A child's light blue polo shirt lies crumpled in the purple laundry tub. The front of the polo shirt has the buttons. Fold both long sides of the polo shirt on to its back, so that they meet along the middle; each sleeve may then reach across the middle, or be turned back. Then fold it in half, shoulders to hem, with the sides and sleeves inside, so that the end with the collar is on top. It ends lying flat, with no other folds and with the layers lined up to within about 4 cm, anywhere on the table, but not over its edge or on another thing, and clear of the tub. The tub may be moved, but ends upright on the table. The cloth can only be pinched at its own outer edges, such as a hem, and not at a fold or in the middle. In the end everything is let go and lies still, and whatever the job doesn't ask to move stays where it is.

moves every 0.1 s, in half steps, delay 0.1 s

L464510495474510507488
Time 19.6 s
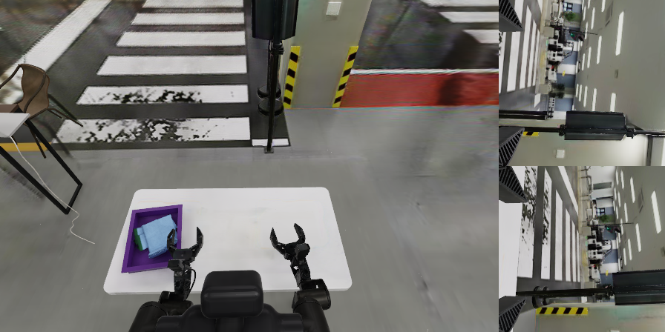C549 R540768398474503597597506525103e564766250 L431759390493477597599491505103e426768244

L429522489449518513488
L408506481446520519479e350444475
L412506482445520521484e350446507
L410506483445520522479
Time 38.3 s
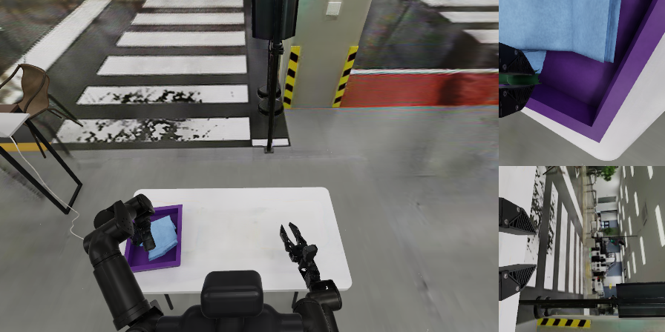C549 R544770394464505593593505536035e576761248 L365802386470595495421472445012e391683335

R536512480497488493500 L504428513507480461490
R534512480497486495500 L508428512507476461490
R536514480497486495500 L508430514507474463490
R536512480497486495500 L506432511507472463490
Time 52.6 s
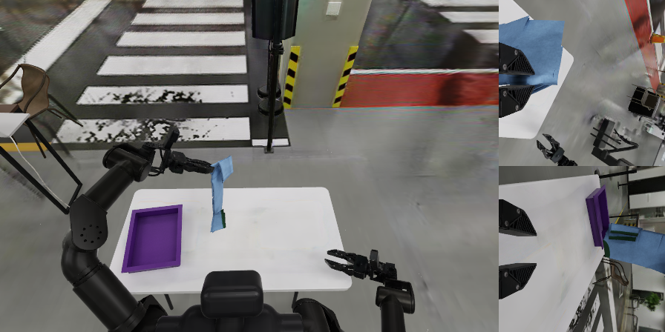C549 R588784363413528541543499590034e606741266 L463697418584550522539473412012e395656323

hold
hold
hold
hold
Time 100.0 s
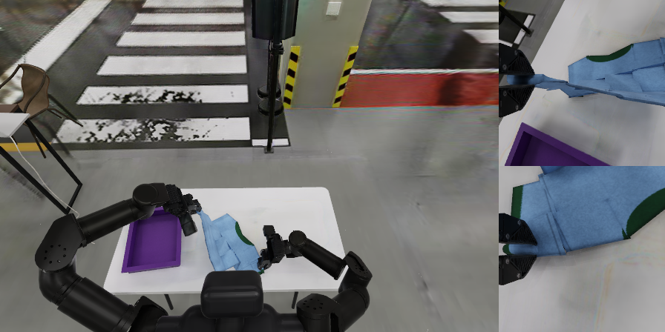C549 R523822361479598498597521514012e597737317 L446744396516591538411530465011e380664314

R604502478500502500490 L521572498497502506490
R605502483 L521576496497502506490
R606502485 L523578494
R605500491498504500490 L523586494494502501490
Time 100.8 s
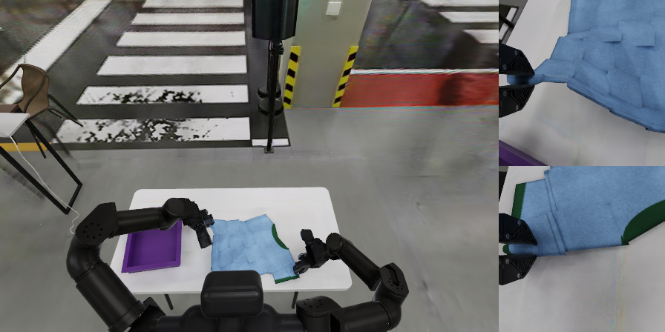C549 R563822358478598499597522512012e612722304 L456774396515593533410527466011e389672329

R599502514498504500490 L533612498489504496490
R590500521 L531610498487504496490
R583498523500506498490 L529606495489506496490
R569498525 L527598497491508494490
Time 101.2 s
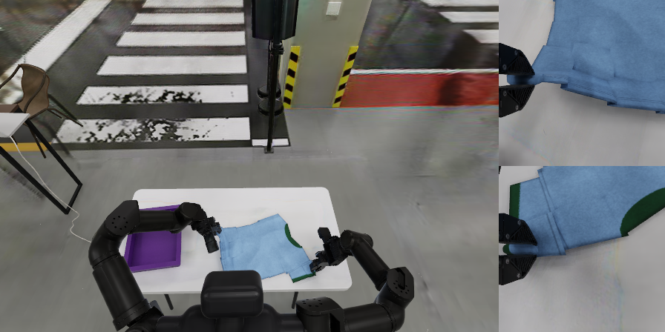C549 R583823361479598499597521509012e613720302 L463795396519595526410527467011e397682339

R559500523 L525592496493508493490
R539500521 L518572499495506495505
R528500515500502502490 L513556496494506497500
R515502507 L508532499498504498514
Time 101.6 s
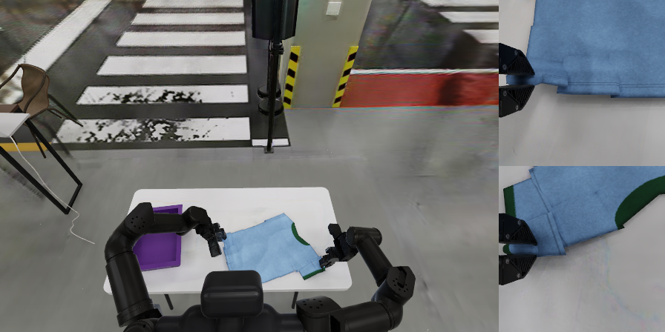C549 R594822366479598500597521508012e612720304 L468811395525595520409531471011e403693344

R508502501 L502518498500502498513
L499494496500502500521
L495476495498500502515
L491452496498500498510
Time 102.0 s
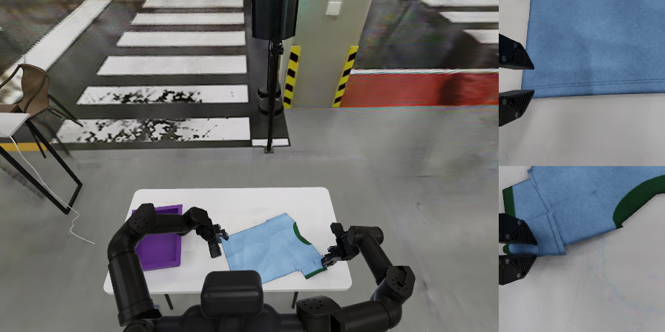C549 R596822367479598500597521507012e612720305 L469812395527594519409531472029e403694344

L487438496
L470426495500494488500
Re501488506 L463422493500490480500
Re501488506 L440422497500484469500
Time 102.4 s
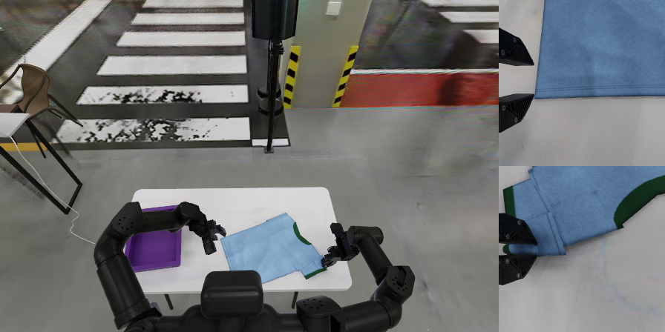C549 R595823367478598499597522507012e612719305 L463797394534592520413539469035e392688336

R506498501 L431422498499482459500
L416426501498478455500
L414426503498478453500
L411426506496476453500
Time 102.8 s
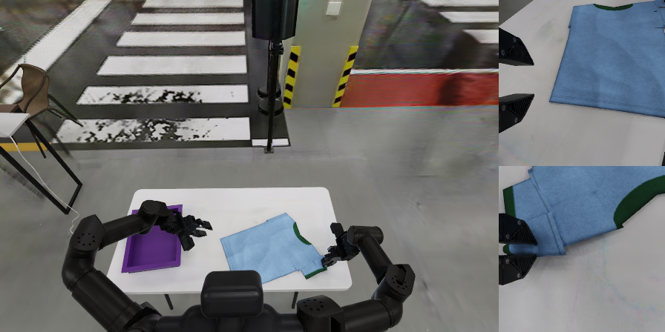C549 R596822367479598499597521507012e612718306 L451782393556579524432561459035e376687322

L411426506496476453500
L444458506499486473500
L477494504501494494500
hold
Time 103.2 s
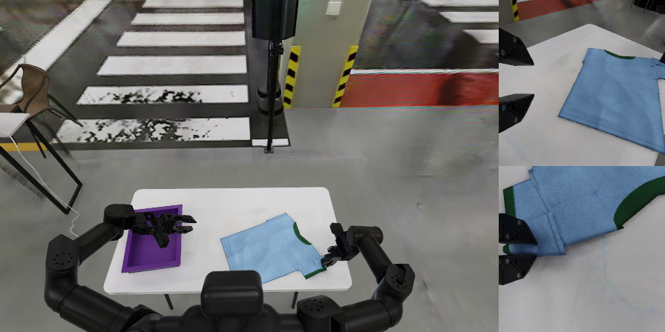C549 R596822367478598499597522507012e612718306 L437771394571563532455575452035e367692310

hold
hold
hold
R500500500500500500514
R500498500500500500509
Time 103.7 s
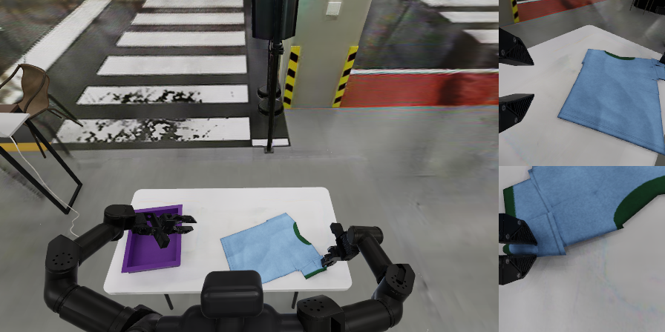C549 R596822367478598499597522507013e612718306 L437771394571562532455575452035e367692310

R502480498500500500522
R504462499500500500516
R498456510502494498511
R489458516503488496500
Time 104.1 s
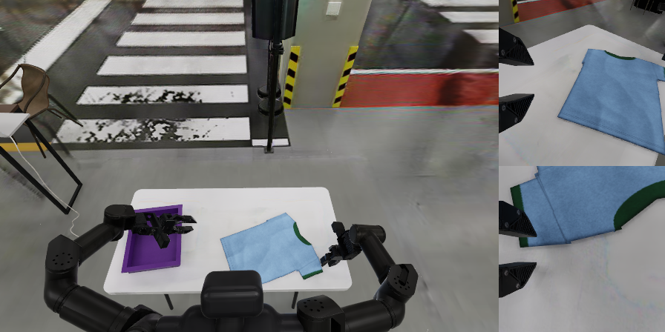C549 R596817367479598499597521508034e613716306 L437771394571563532455575452035e367692310

R473460528505478497500
R459462535507470497500
R437470545511458496500
R427482552511450494500
